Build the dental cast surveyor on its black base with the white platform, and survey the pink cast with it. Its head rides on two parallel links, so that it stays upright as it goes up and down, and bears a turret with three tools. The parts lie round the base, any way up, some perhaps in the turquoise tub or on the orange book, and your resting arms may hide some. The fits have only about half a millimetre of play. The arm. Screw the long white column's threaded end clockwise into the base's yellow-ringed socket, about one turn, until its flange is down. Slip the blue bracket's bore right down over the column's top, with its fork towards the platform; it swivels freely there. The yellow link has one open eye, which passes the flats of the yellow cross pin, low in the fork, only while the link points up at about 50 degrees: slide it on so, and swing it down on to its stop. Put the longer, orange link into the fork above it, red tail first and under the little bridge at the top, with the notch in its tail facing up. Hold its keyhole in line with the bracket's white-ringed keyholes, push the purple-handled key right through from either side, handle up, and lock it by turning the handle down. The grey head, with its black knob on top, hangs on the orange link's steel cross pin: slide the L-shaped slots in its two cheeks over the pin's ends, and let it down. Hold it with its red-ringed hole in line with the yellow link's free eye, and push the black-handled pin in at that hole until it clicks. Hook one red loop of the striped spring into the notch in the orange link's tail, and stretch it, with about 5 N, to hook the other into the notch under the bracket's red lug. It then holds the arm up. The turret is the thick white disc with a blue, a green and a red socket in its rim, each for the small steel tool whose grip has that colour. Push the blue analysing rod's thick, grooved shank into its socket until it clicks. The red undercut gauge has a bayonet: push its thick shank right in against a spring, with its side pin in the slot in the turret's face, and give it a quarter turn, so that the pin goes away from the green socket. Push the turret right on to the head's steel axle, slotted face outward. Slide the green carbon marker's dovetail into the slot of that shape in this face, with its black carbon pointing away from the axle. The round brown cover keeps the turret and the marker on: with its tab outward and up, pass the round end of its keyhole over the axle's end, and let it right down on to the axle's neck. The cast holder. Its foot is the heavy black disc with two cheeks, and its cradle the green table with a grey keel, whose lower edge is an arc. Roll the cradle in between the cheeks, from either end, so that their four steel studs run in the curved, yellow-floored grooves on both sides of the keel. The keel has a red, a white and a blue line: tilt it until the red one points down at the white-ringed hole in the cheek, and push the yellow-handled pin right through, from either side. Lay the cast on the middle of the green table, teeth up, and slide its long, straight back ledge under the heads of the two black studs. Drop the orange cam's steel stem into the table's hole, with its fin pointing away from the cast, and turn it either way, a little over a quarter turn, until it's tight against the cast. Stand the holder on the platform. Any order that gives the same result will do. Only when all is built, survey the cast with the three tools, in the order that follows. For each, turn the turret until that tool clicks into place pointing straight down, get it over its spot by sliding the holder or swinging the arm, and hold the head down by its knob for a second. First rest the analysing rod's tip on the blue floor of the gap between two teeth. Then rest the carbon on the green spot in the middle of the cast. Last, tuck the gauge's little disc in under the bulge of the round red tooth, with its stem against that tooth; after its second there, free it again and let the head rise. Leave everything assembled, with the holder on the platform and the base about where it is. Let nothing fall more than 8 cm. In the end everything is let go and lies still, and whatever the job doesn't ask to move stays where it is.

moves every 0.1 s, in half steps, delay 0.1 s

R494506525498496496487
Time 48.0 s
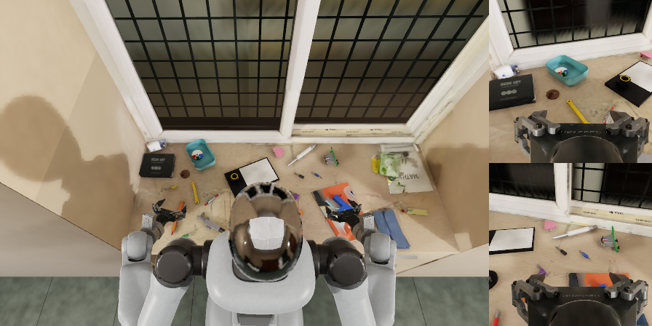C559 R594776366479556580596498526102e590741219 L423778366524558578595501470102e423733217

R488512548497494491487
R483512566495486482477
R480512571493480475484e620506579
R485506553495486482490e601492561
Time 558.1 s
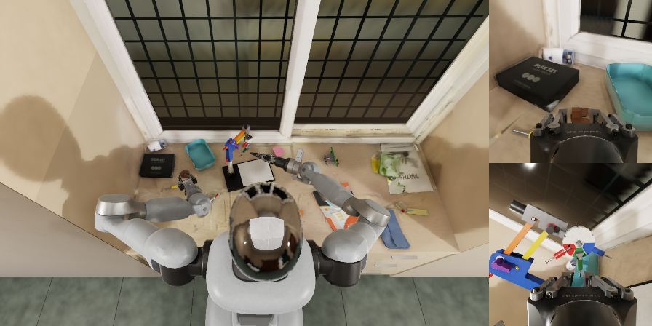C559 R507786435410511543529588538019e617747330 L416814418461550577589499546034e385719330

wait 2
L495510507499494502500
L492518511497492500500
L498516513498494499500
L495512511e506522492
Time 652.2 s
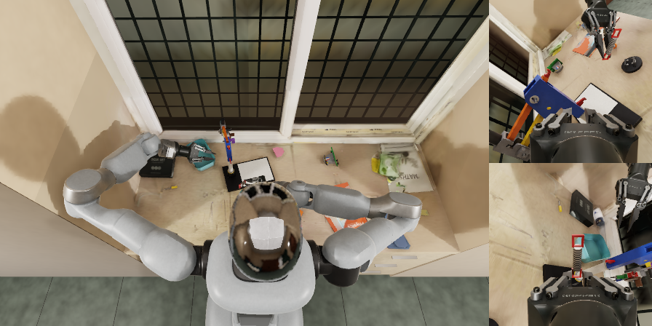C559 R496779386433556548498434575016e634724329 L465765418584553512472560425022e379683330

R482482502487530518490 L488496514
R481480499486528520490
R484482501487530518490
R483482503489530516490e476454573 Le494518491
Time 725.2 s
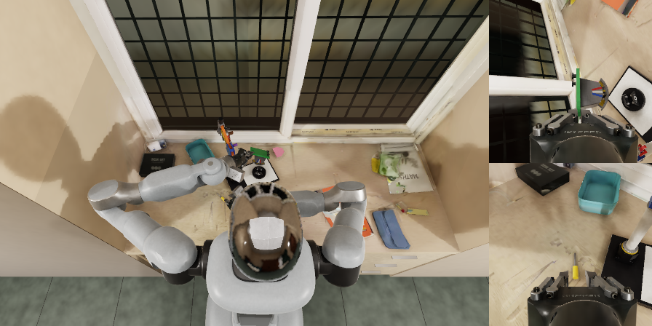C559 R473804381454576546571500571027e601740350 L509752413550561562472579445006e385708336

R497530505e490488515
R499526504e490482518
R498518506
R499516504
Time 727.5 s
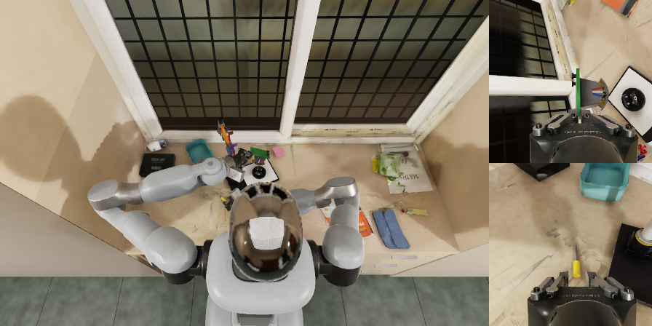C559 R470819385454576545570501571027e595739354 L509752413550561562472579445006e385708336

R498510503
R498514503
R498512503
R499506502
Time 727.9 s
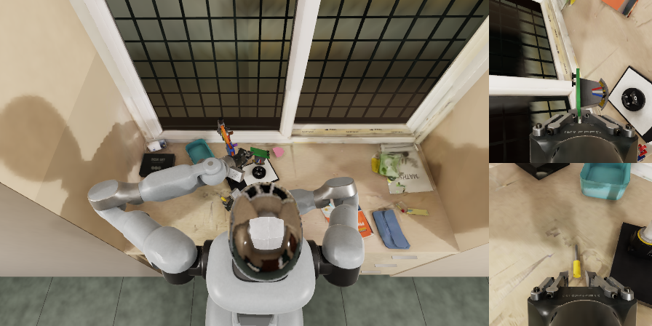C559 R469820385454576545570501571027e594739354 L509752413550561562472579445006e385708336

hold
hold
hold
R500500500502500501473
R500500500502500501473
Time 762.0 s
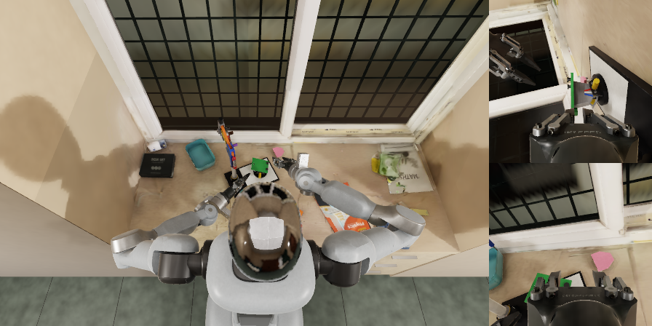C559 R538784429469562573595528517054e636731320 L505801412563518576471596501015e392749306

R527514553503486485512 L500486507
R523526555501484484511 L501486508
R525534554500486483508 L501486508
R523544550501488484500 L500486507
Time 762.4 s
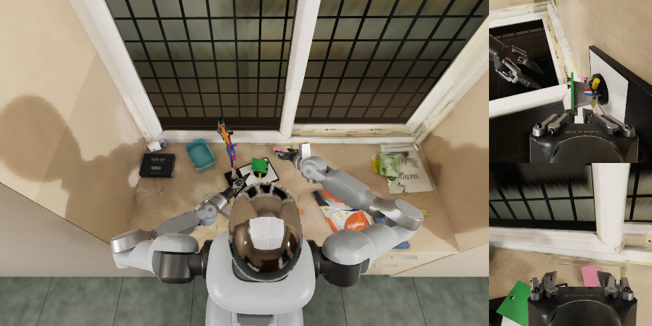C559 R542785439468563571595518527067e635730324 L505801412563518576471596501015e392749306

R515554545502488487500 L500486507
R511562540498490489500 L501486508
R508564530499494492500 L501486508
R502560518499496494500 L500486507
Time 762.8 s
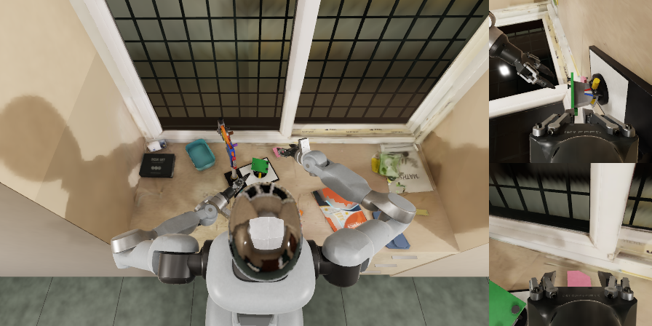C559 R546794449468564570593508535069e631730330 L505801412563518576471596501015e392749306

R497556508e485504519 L500486507
R495546504e486502517 L501486508
R495536504 L501486508
R493530500 L500486507
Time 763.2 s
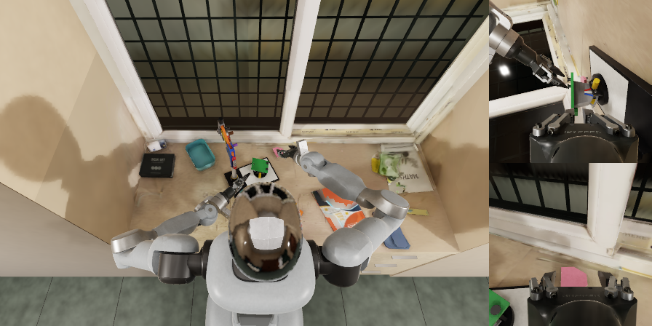C559 R546804453469565570593506536069e627732333 L505801412563518576471596501015e392749306

R492526497 L500486507
R493526495 L501486508
R493522495 L501486508
R493520495 L500486507
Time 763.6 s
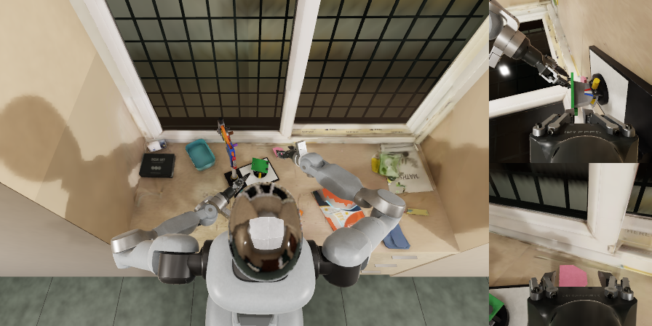C559 R546808455469565570593506536069e625733335 L505801412563518576471596501015e392749306

R492520494 L500486507
R492522494 L501486508
R493518493 L501486508
R494512491 L500486507
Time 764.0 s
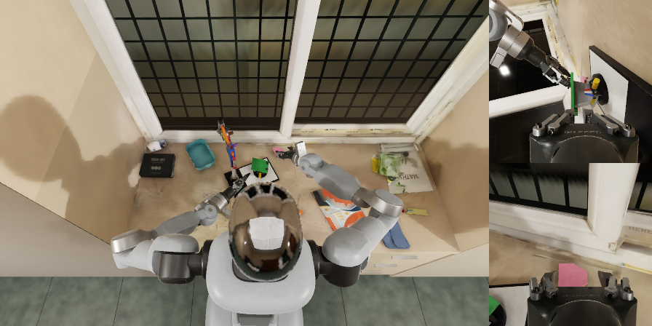C559 R546810456469565570593506536069e624734335 L505801412563518576471596501015e392749306

R494508491 L500486507
R494506491 L501486508
R494506491 L501486508
R494506491 L500486507
R494506491 L500486507
R494506491 L501486508
R495506494 L501486508
R498504496 L500486507
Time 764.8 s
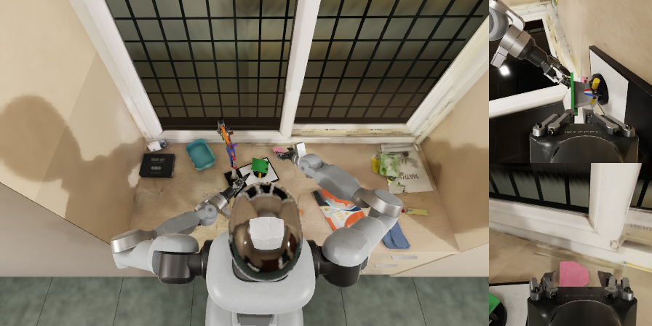C559 R545811455469565569593506536069e624734335 L505801412563518576471596501015e392749306

L500486507
L501486508
L501486508
L500486507
R493512503500496500500 L500486507
R491520506 L501486508
R494520508503498500500 L501486508
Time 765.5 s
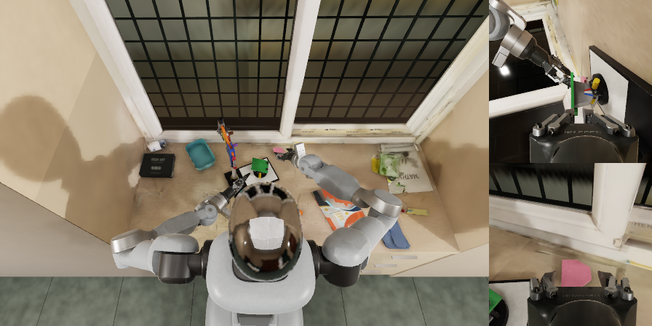C559 R544813455467565569592506538069e624735335 L505801412563518576471596501015e392749306

R496514509 L500486507
R497516505 L500486507
R498512506 L501486508
R498512506 L501486508
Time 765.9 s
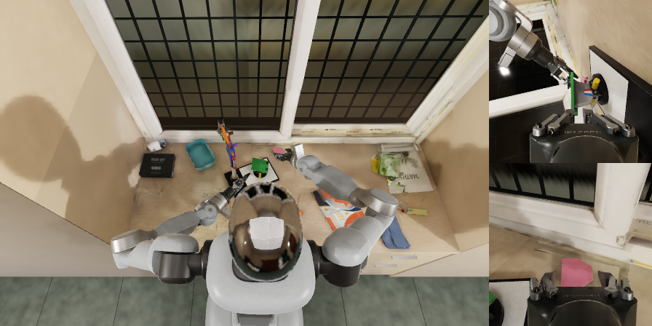C559 R543816456467564569592506539069e622736337 L505801412563518576471596501015e392749306

R498512506 L500486507
R497512505 L500486507
R497510505 L501486508
R499504504 L501486508
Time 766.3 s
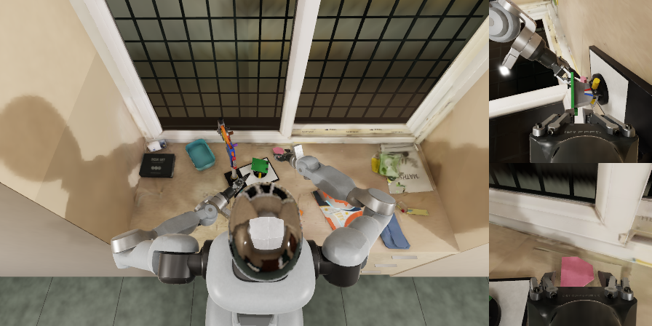C559 R543818457467564569592506539069e620737337 L505801412563518576471596501015e392749306

L500486507
L500486507
L501486508
L501486508
L500486507
L500486507
L501486508
L501486508
L500486507
L500486507
L501486508
L501486508
R500500500500500500460 L500486507
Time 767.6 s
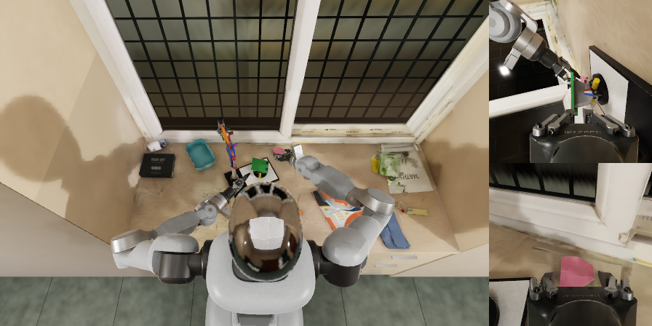C559 R543818457467564569592506539069e620737337 L505801412563518576471596501015e392749306

R500500500500500500460 L500486507
R500500500500500500460 L501486508
R500500500500500500460 L501486508
R500500500500500500460 L500486507
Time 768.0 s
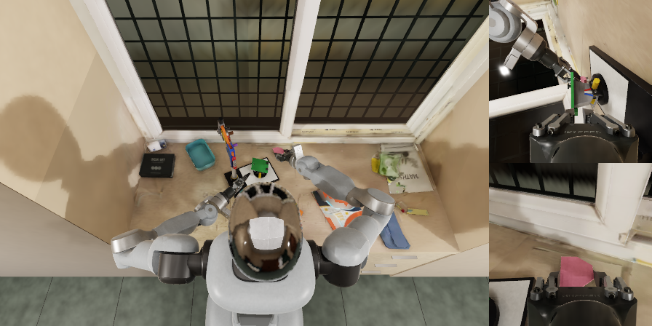C559 R543818457467564569592506539053e620737338 L505801412563518576471596501015e392749306

R500500500500500500460 L500486507
L501486508
L501486508
L500486507
L500486507
L501486508
L501486508
L500486507
L500486507
L501486508
L501486508
L500486507
L500486507
L501486508
R500472500 L511476491511502505511
R500442500 L523464474519506511511
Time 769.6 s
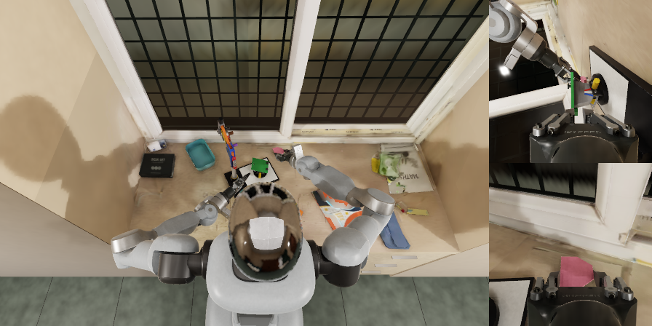C559 R542818457467565569592506539054e620736338 L505800412563517576470595503016e392748306

R501422498498490499490 L527464468526510516520
R503424492497480498490 L521468473528512519514
R507442490501472491490 L514472480530512521521
R508462486506468485490 L511470484532510520514
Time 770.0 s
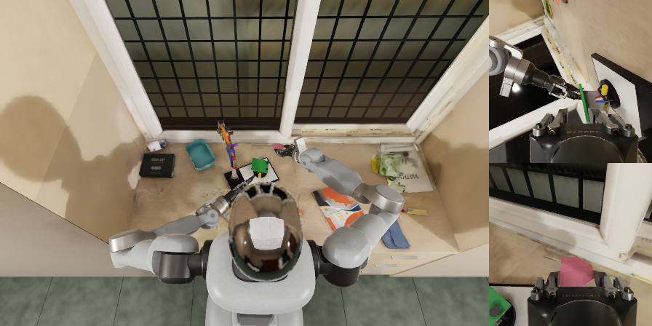C559 R541806455462566565589506546054e624731338 L509796406566514574461590518034e391747306

R504478481508468481490 L511476484531510522521e497498493
R505482482511468481490 L511476484530512521514e497498491
R504484481511470481490 L509474487531512519520
R507486480512470479490 L506476487531510522514
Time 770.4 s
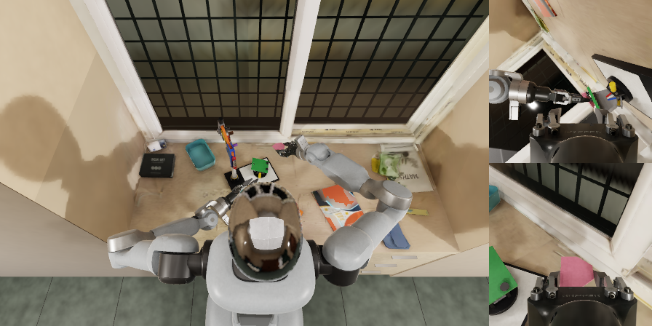C559 R541801451455568558573490567054e628723338 L512793400571509570449574543060e390746305

R504486481514470480490 L508478489530510521509
R504488481515472481490 L509476487531512519500
R504490481515472481490 L508476489532512520500e495498489
R502492480515470481490 L508478489531510522500e496500485
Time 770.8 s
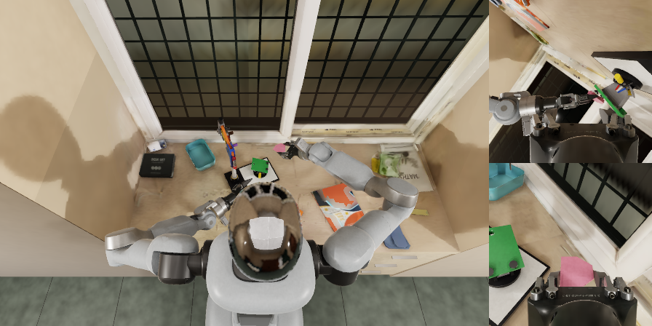C559 R541799446453568556554473579054e631717338 L514791396576506565443553562070e388743306

R504492481515470481490 L507480490530510521500
R505494479515472481490 L510476490530512521500
R505494479515472481490 L506478492530512521500
R503494478517472483490 L511478488530512521500e495494494
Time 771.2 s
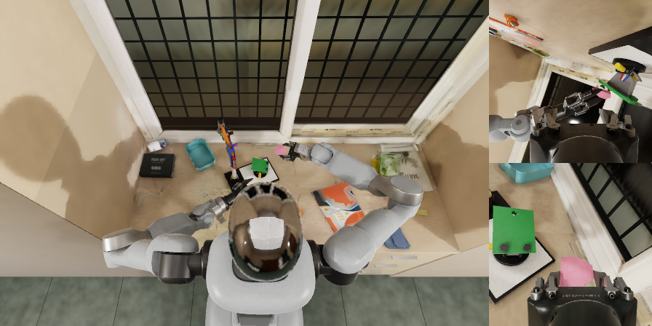C559 R542798442450568553534459584054e633713338 L515789393579506561441532574070e387742305

R502492480517472483490 L511480488530512521500e496498492
R503496478517472483490 L510476490531512519500
R502494480517472483490e511496488 L506478492531512519500
R503496478517472483490e510498485 L507478490531512522500
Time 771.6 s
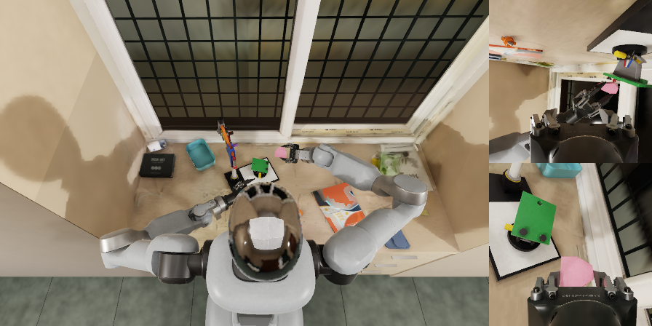C559 R542798437448568551507444582054e635709337 L517787389584507554446503584070e386741305

R500494478519472484490 L510480490531512522500
R502496477517472483490 L512478489530512521500
R503496478517472483490 L510480490530512521500
R502496480519472484490 L511480488530512521500
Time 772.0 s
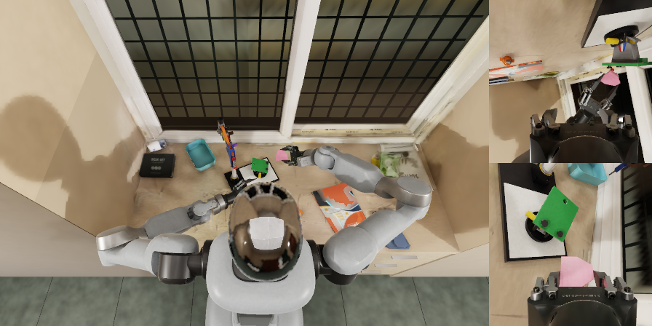C559 R543798432446569549482434573054e636708335 L518786387587511549455476586070e384738306

R503496478519472484490 L511480488530512521500
R502496480518472485490 L511480488530512521500
R502494480519472487490 L511480491530512521500
R502496480520472485490 L512482489531514522500
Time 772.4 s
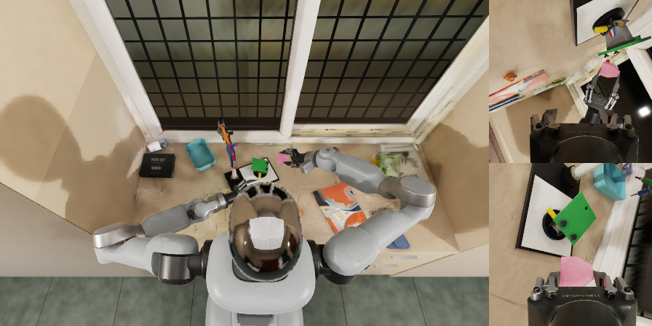C559 R544798428445569547462429559054e638705334 L519785384588515545466455582070e382735307

R502496477520472485490e510500482 L510484485533516526500e527320695
R500494478519472487490e510502482 L504490481537516531500e569294709
R502496477519472487490 L497490483542518534500e597292697
R500496478519472487490 L488494486546518539500e619296676
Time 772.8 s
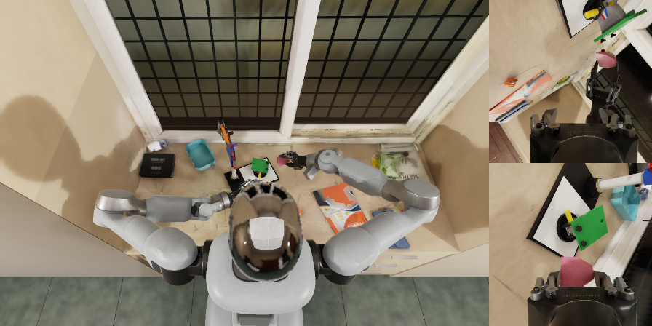C559 R545798424443569545441428535054e640704331 L524782382590517541477438575070e388711336

R500496476519472487490 L480496493546518539500e626316637
R502496477521472488490 L487494491542516537500e617356594
R502496477521472488490 L502494487533514530500
R502498477521472488490 L517492480527514524500
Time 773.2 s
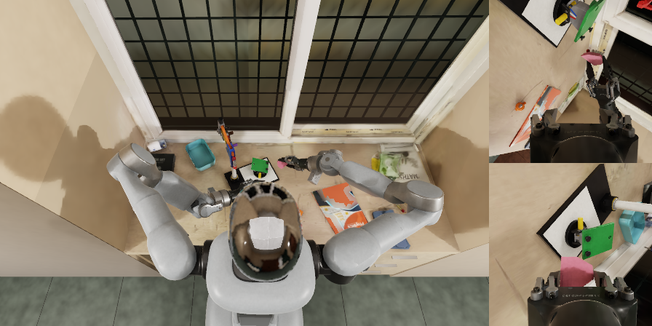C559 R546798420440568543428431510054e641703329 L522782381588527539502416554070e409683360

R500496476520472489490 L520490485527514521500e578442532
R501498474520472489490 L520490485528514522500e583444528
R503496475520470489490e509504480 L521494488528514522500
R501496474521470490490e509506480 L525496488527514521500
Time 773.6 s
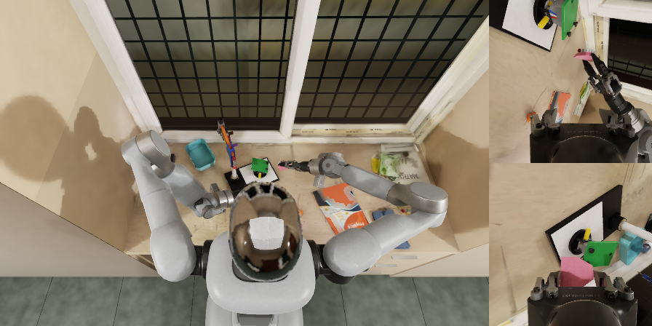C559 R546798416438567540423437487054e642702327 L524782380586533538518409538070e421673366

R500496476523472492490 L539506496525512520500e596468520
R499498473521472490490 L551510504522510518500e613474523
R499498473520472492490 L561518511512508511500
R500496476522470493490 L562522524
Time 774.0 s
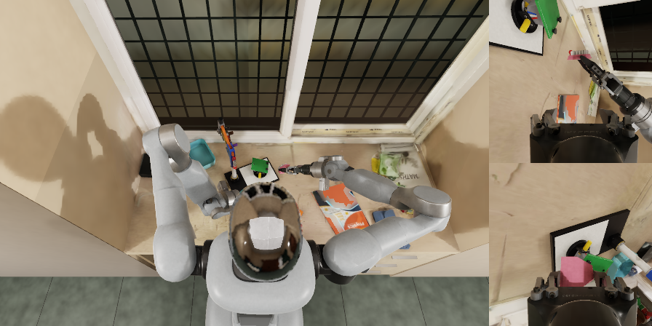C559 R547798411435566537425450457054e644702323 L532784380584539538535408518070e439668370

R502498472522470493490 L540512516
R504498473521472495490 L517500504
R502496472521472495490 L504498498
R502496472521470495490 L504498498
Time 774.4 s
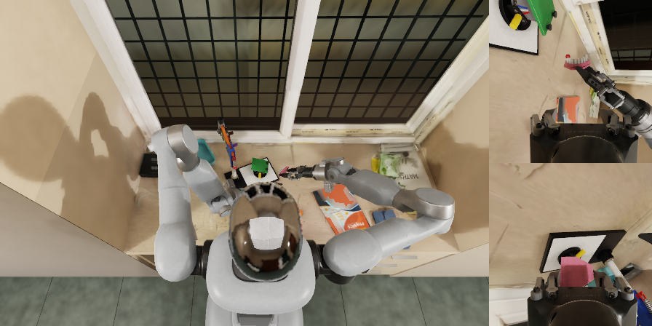C559 R547798407430564532435462434054e645701321 L538786383584539538536408517070e444670371

R501496471521468498490 L504498498e514494500
R502498472520468502490e505508486 L504498498e514494500
R506498470518470505490e504512488 L504498498
R506498470517470507490
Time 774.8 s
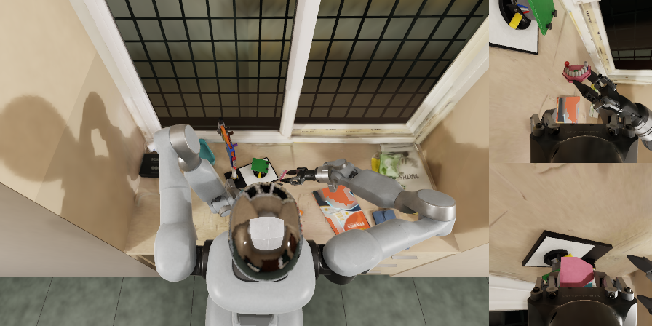C559 R547797403425561525451473417054e645701320 L538786383584540538536408517070e446670371

R506498467513468509490 L503496500
R505500465511468512490
R505500462506470516490
R505500462501474516490
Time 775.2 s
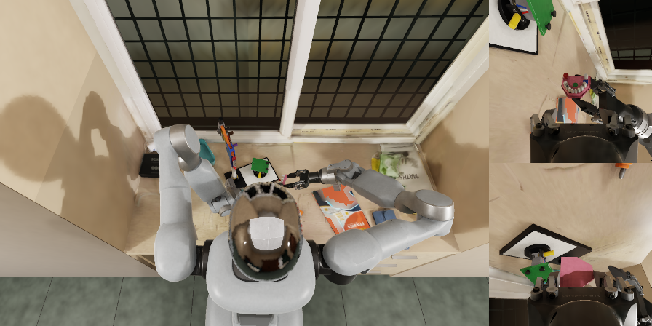C559 R546795395415551510477480405054e645703321 L538786383584539538536408517070e446669371

R506502475499482512490
R504500481498490506490
R502498480499494504490
R500496478499496504490
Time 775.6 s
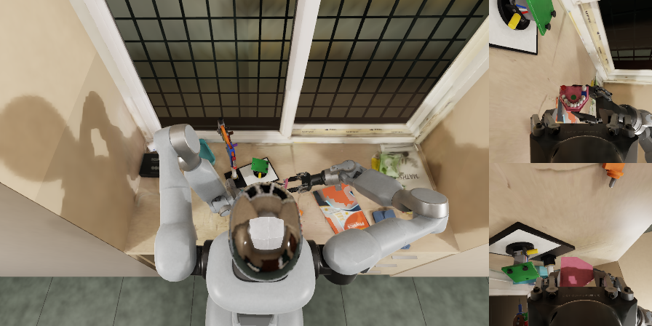C559 R546795390411545500490479403054e644704323 L538786383584539538536408517070e446669371

R502498480498496503490
R500498483499496504490
R500496486499496504490
R503498485498496503490
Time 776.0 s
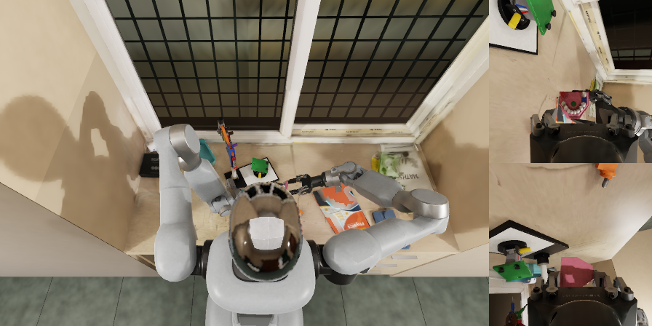C559 R546794387410543497493479402054e644705322 L538786383584540538536408517070e446669371

R502498487498496503490
R501500491
R501500496e503508492
Re503508492
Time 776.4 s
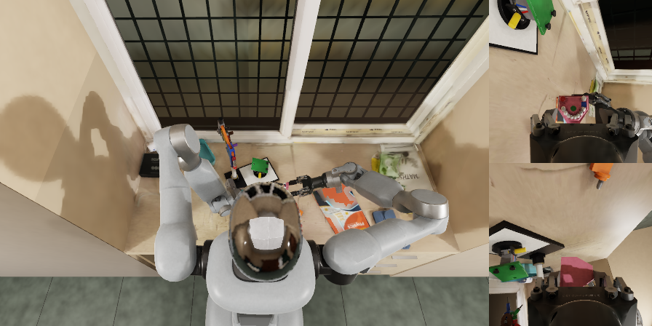C559 R546794385409541495495478403054e644705322 L538786383584540538536408517070e446669371

hold
R504500498
R504500498
R504500498
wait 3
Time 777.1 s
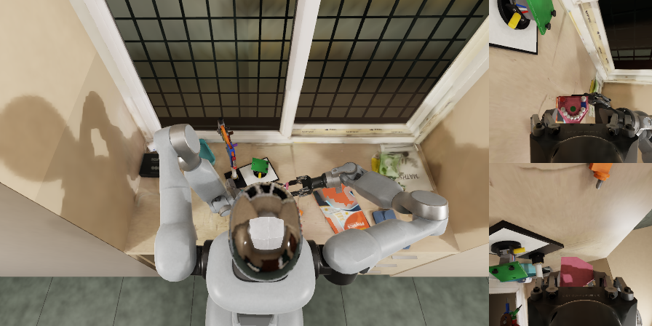C559 R546794385409541494496478403054e644706322 L538786383584540538536408517070e446669371

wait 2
L504508501
L509514501500498503500
L512518504501496506500
L514514505503498507500
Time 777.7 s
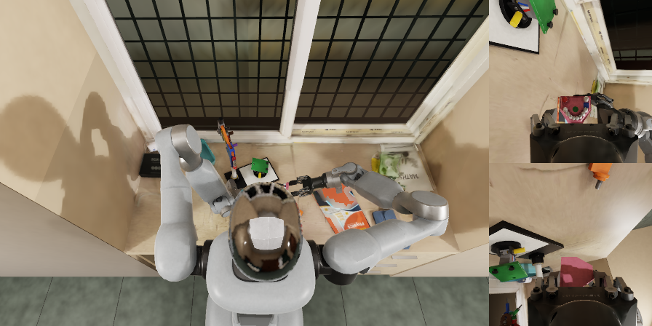C559 R546794385409541494496478403054e644706321 L539787383583540538536408518070e447670372

L514512505
L513508506e493516503
L510508507e488518504
L508506510
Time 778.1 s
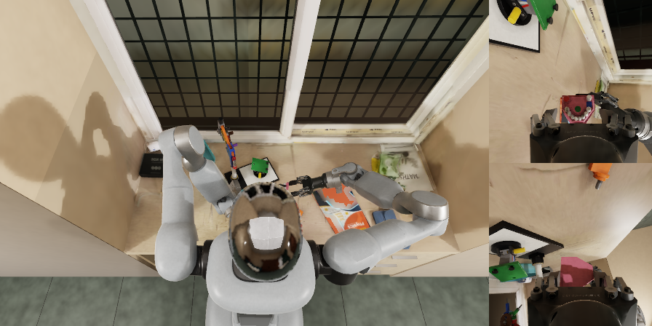C559 R546794385409541494496478403054e644706321 L542790383582543539539410517070e449672372

L509506509
L510506507
L508506506
L502504504
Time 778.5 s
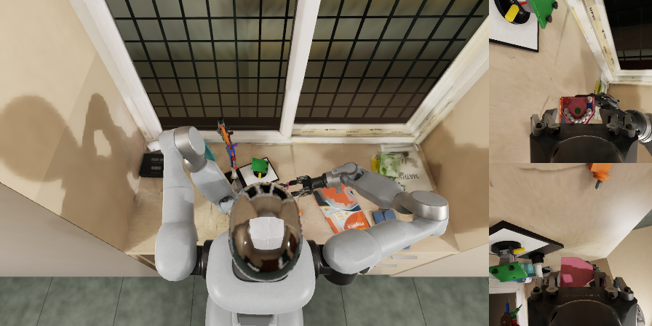C559 R546794385409541494496478403054e644706321 L544791384582542539539409517070e449674373

L499502504
hold
hold
L499502502500498500460
L499502502500498500460
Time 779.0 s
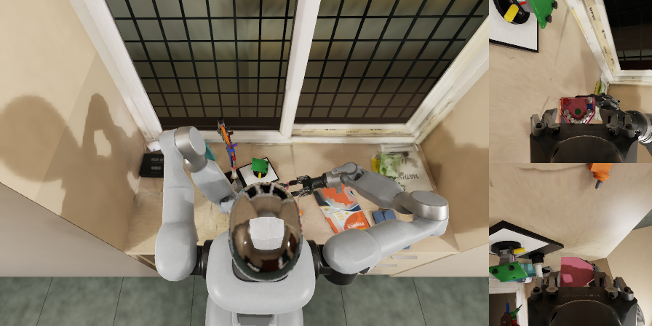C559 R546794385409541494496478403054e644706321 L544791384582542539539409517066e449674373

L500500500500500500460
L499500502500500500460
L499500502500500500460
L500500500500500500460
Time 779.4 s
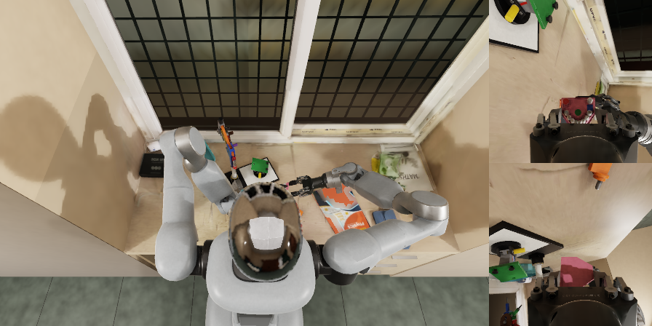C559 R546794385409541494496478403054e644706321 L545791384582542540539409517055e449674373

hold
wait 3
R500498500500500500514
R500498500500500500511
R500500500500500500509
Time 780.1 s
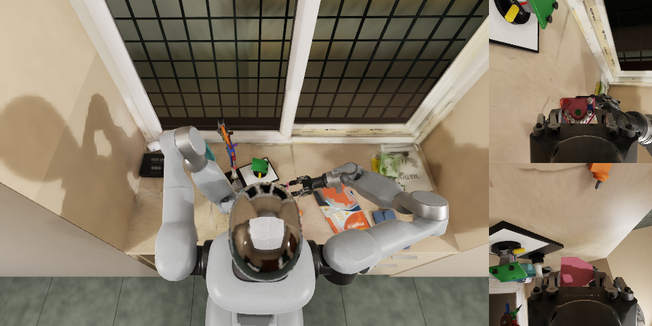C559 R546794385409541494496478403058e644706321 L545791384581542540539409517055e449674373

hold
hold
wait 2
R516492501
R529488501
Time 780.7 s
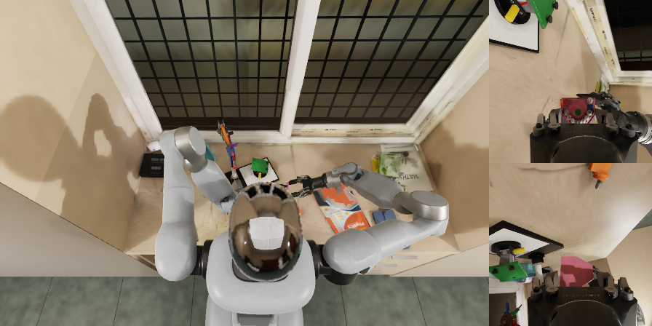C559 R547794384409541494496477403063e644706321 L545791384581542540539409517055e449674373

R534488507
R521492505
R517492504
R518492503
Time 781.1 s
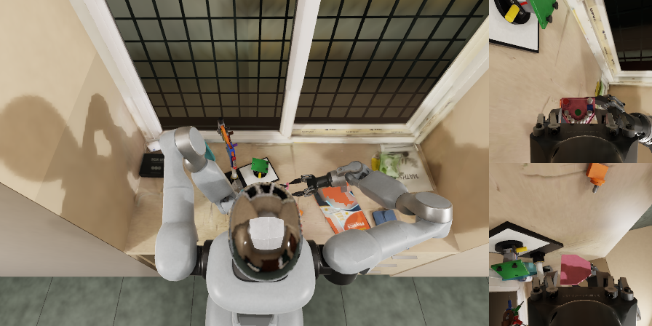C559 R551792385409541494496477403063e645705319 L545791384581542539539409517055e449674373

R519494504
R517494504
R515494503
R514494505
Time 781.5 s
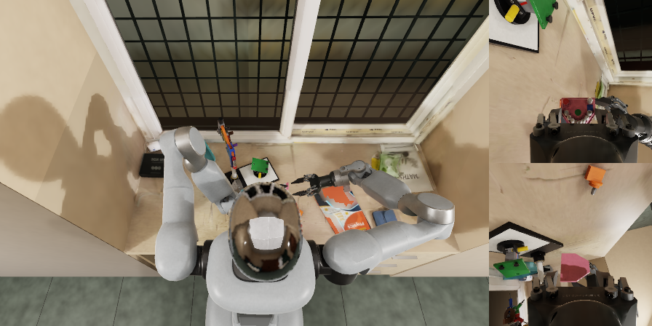C559 R554791385409541494496477403063e646704318 L545791384581542539539409517055e449674373

R514496505
R510496502
R506498502
hold
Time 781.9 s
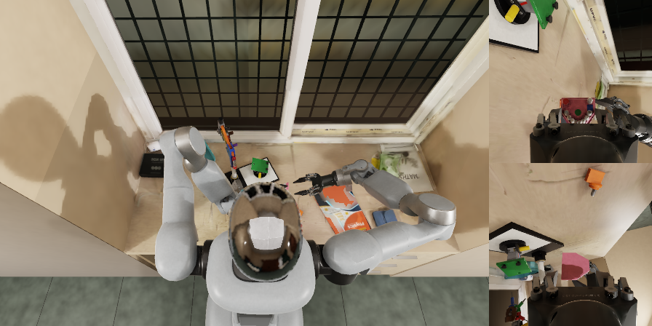C559 R556790385409541494496477403063e646703318 L545791384581542539539409517055e449674373

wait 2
L490482518498494496490
L480466535495488494490
L477454543489478488490
L480452535487472484490
